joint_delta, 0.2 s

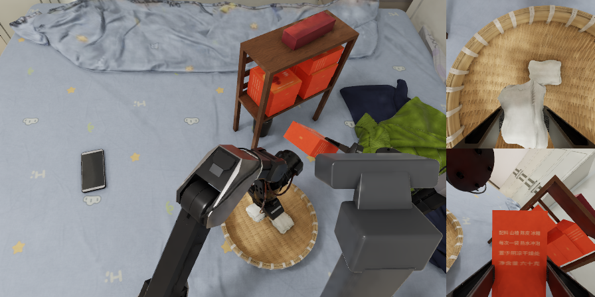R joints 32 102 -30 -72 -3 -57, 400 -111 225, 83 48 -30, 53 -47 71, 49. L joints -46 122 -90 42 13 13, 291 53 86, 1 -4 -100, -83 -56 1, 44. Camera 0 194 876, 53 -4 -85, -4 -100 2

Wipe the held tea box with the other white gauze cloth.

R500500500500500500456 L536435516466428513456
